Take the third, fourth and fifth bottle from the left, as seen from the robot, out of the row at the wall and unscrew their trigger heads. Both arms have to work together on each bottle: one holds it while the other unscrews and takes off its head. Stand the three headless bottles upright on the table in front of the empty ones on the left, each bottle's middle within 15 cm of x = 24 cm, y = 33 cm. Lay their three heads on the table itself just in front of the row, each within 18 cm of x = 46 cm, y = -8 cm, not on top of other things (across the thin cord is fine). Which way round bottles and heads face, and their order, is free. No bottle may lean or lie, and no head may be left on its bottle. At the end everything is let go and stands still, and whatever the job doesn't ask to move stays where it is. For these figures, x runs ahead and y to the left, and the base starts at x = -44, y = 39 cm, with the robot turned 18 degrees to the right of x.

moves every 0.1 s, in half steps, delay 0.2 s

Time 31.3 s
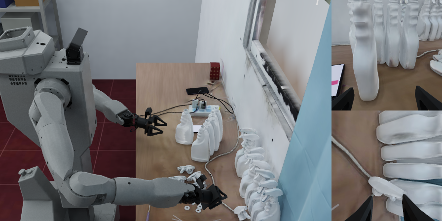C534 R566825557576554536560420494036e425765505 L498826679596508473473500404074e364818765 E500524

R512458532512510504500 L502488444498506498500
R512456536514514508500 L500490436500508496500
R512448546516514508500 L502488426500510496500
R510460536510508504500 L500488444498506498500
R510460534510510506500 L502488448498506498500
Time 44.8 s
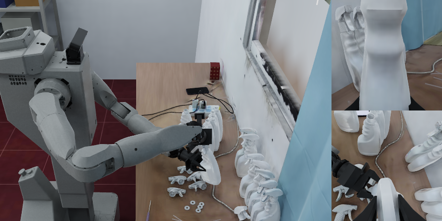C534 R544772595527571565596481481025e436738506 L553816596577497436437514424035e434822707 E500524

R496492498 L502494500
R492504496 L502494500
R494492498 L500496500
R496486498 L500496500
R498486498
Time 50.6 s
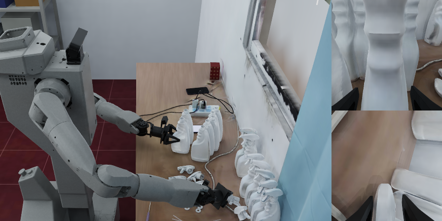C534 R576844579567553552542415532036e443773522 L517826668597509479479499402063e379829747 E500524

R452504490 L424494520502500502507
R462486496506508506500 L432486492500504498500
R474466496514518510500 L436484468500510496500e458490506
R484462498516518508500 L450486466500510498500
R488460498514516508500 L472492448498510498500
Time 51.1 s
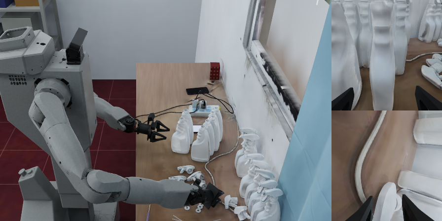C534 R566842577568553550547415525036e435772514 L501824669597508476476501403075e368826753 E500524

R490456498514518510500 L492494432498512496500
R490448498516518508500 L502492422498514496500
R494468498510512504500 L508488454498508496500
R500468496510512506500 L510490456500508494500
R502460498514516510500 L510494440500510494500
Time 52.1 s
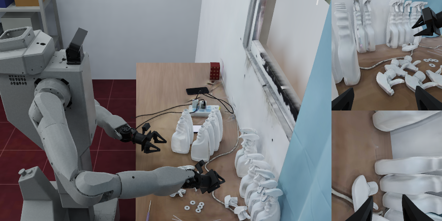C534 R567819576576550541558419491036e430768509 L498822641591502459459499409075e374832740 E500524

R502472502510512506500 L516490446498504496500
R504464500510512504500 L522492452498502496500
R506456500514516508500 L538498452500498494500
R508446500516518508500 L550500442502496494500
R506462502508510504500 L528488454
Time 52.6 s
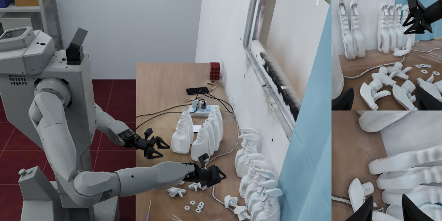C534 R567813576577552537563427473036e429768508 L505823629591499458458501409075e380836729 E500524

R506464502508510504500 L528488458498498496500
R506460500514516508500 L540496454500494496500
R508448502516518510500 L552504444502492496500
R506466504510510506500 L530490454
R508466506510512504500e508506508 L530484458498498496500e522500446
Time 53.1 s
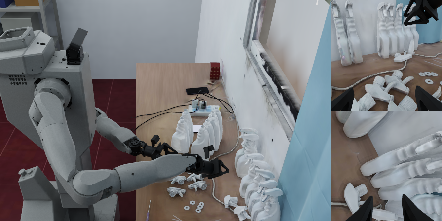C534 R569802576578554532562435457036e430767509 L514824616592496462462503408075e389837716 E500524

R510460508514516508500e512508512 L540490454500496494500e528498438
R510458514516518510500 L550502442500494496500
R504478514510510506500 L530490456
R516464516512514506500 L536460452498496494500
R528444516520524512500 L550440440500494492500
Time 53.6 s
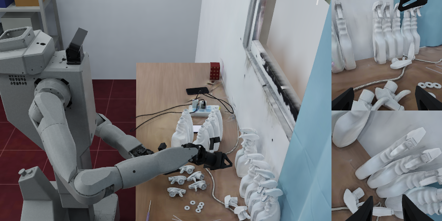C534 R571793576579555527559443443036e434767511 L523822605593493465465503406075e397837702 E500524

R538434526522526512500 L540460456502496496500
R540442534520520508500 L514468474
R532466528516516508500 L498486494
R518488518508508504500 L498514502
R514492514506506504500 L498512502
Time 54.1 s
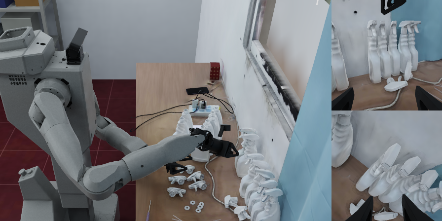C534 R579779580579557521550458424036e441768517 L530811597594488467467503406075e404835692 E500524

R516488510508510506500e520484514
R518484506508510504500e520480512 L498496498e512494510
R516476512506506502500 L500496498e514494512
R514478508506506502500 L502496500
R514486508504506502500 L506490504
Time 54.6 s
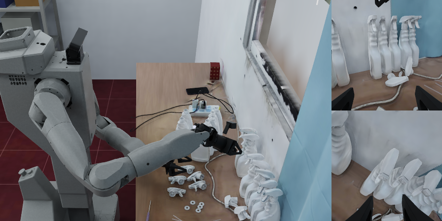C534 R582778582578559519546464419036e446767521 L528815596594490466466505406075e404835693 E500524

R512492508504506504500e514478506 L502492502
R512490510506506504500e514472504 L498496498
R510480504
R508478498
R504494500
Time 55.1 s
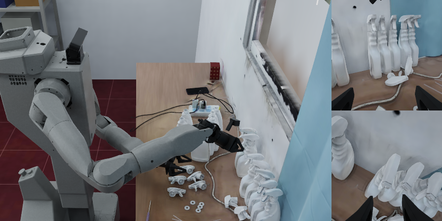C534 R584776584577561518543469415036e449765523 L529814597594490467467505406075e405835694 E500524

hold
hold
hold
hold
R516506502506512510500 L504500500498500494500
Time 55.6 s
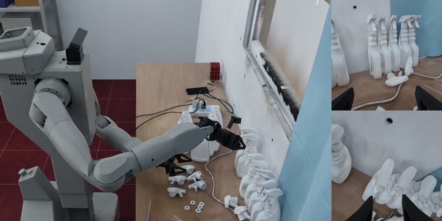C534 R585774584578560517543469415036e451763525 L529814597594490467467504406075e405835694 E500524

R532512506514522518500 L508504500498498488500
R540514518518524522500 L506506502500498492500
R538518528518522522500e550444540 L502502500
R542506516516524522500 L500496498
R552478502516528518500 L500494498
R556480504516528516500 L500494500
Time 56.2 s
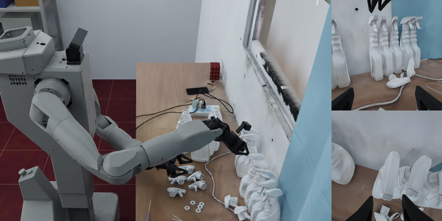C534 R592785586566574511528488405036e459760534 L530816598594485468468505405075e406835695 E500524

R550498516516524516500 L498494500e510494510
R540528518508514512500e536466554 L500496500e510494510
R532548516502504506500e524480540 L502496500
R522530508 L502496502
R518514500
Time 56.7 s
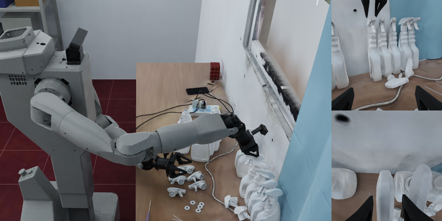C534 R603790588558581507513500401036e468751546 L529816597593485467468505405075e407835695 E500524

R512508498
R508506500e504478502
R502502504500500498465e502476498
R504484504500500498465
R504482498500500498474
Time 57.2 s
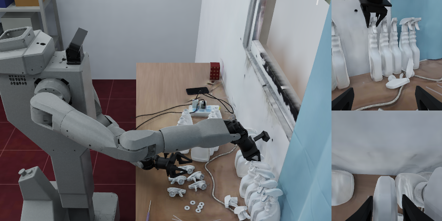C534 R605795587559580507511501401028e470750549 L530816597593485468468505405075e407835695 E500524

R502488502500500500474
R500492500500500500474
R502468502
R502446500
R492424500
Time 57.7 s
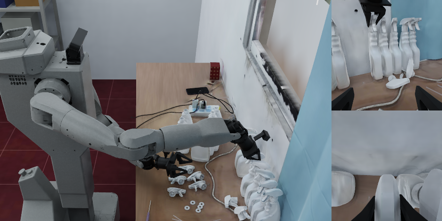C534 R605793587559581507511500401027e470748548 L530816597593485468468505405075e407835695 E500524

R482414502
R482434500e490452468
R462466492e476460448 Le508494508
R440476492 Le510494508
R426480494
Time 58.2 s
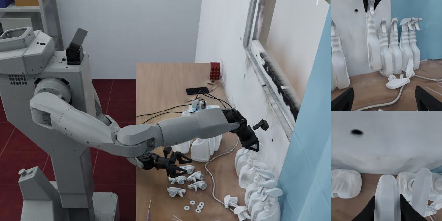C534 R600780587559581506511499401027e468742543 L530816598594485468469505405075e407835696 E500524

R452494490
R452502492e468480452
R440500496500500498490e462478446
R424490506500498496490
R454478496
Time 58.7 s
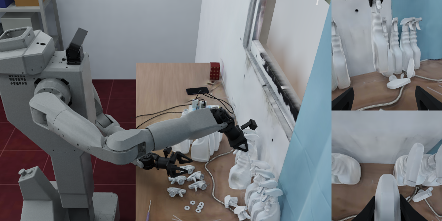C534 R585781587558581507512500401027e460740530 L530816598593485468468505405075e408834696 E500524

R454486498502502492490
R442494504502504488490
R422496520502500488490
R448502506502500494490
R450502502502502492490
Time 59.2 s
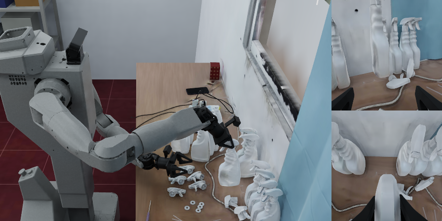C534 R571777589566575506510499401027e451739519 L530816597593485468468505405075e408834696 E500524

R442496506502504486490
R428496520502500484490
R450496510500502490490
R460500504500502492490
R464496504502502492490
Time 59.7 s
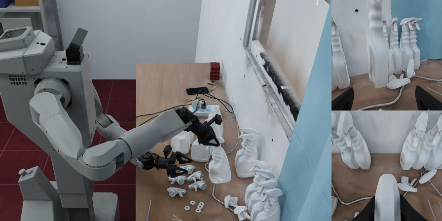C534 R557777592573569506509500400027e442741511 L530816597593485468468505405075e408834696 E500524

R462496510502500492490
R470496504500502494490
R478496502
R482496504500500496490
R484496502 Le508494508
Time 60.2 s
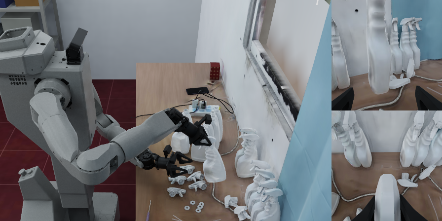C534 R550777593576564505507500400027e438742508 L530816597593485468468505405075e408834697 E500524

R484498500500502496490 Le508494508
R484498500 L502496500
R484498504500500496490
R488498502
R496498500
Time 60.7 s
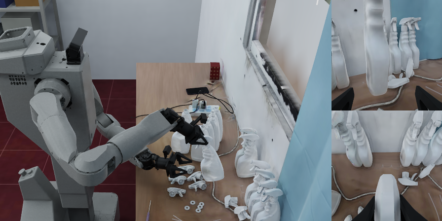C534 R546776594578562505506500400027e436743507 L529816597593485467468505405075e409834697 E500524

R500498498
hold
L500496500
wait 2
L526500498500488500500
L552504496500476500500
L566502486502476500500
L566488476500484498500
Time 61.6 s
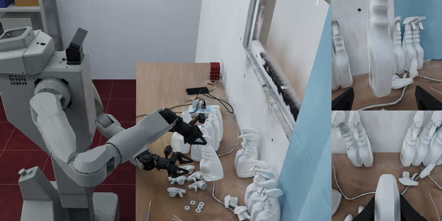C534 R546777594579561505506500400027e436743506 L535819599596486476477506403075e411833694 E500524

L570480480500492498500
L574478486
L550482490
L530490496
L518494496
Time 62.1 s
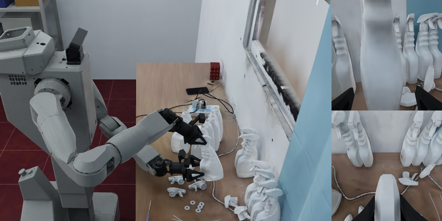C534 R546777594579561505506500400027e436743506 L551815594597484483484507402075e420828682 E500524

L510500496500500500460
L502500496500500500460e510492504
L498498496498500500460e508494506
L500494498500500500460
L500494500500500500464
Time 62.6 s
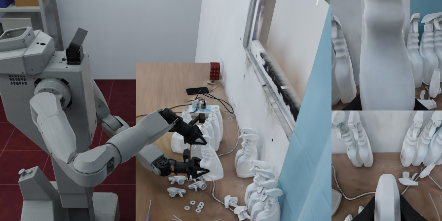C534 R546777594579561505506500400027e436743506 L553815594598485484485505401036e424826681 E500524

L500498500500500500464
L498498498500500500464
R498498502496484500490 L500498500502506500490
R498498502492468500490 L500496502504514500490
R498498498490462500490 L500498500506518500490
R500496498490462500490 L500496500506518500490
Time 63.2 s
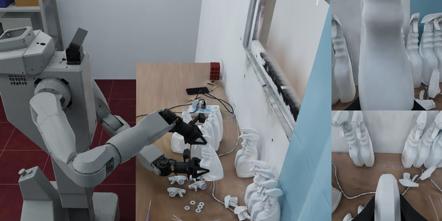C534 R546777595578561512517497402027e434743505 L553815595597485480481506402036e425826683 E500524

R500494496490464500490 L502494502504516500490e520492544
R500494496490464500490 L502494504504516502490e522490544
R500492496490462500490 L502490502506518500490
R498494500490462500490e490498494 L502490504506516498490
R498492498490464500490e494500496 L502494502504516500490
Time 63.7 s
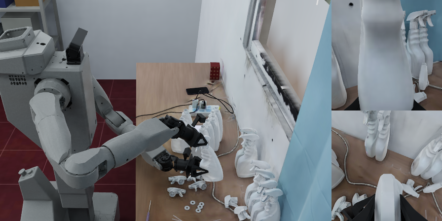C534 R545777595570563533551488415027e429741502 L553816595593486465466511407036e428825692 E500524

R500496498490464500490 L502496504504516502490
R498496500490464500490 L500498502504516500490
R498488498490464498490 L500494502504516500490
R500482498490462498490 L504490504504516500490
R500480498490462500490e512496506 L504488504504516500490
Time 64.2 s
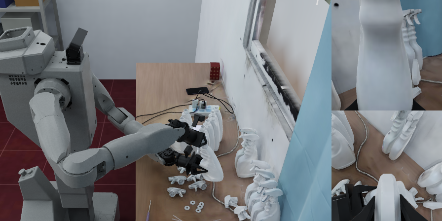C534 R544777595556567549577480439027e429739501 L553816595586488451453515413036e430824699 E500524

R502482500490464498490e516502510 L506490506502514500490
R502492502492464498490 L504492506502514500490
R498504500490464502490 L502494504504516500490
R502492500488462500490 L502494504504516500490
R500472504494478498490e516500510 L506490508500508500490
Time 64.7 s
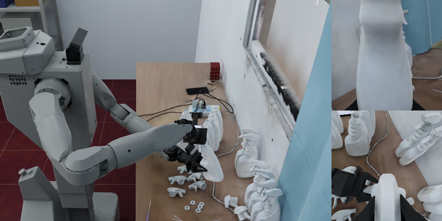C534 R542776594537572559593477470027e431738503 L552816594578491438440518422035e433822705 E500524

R500462506e504506504 L506488506
R496480504 L502494502
R490500496 L502496500
R492492496 L502496500
R494482500 L500494500
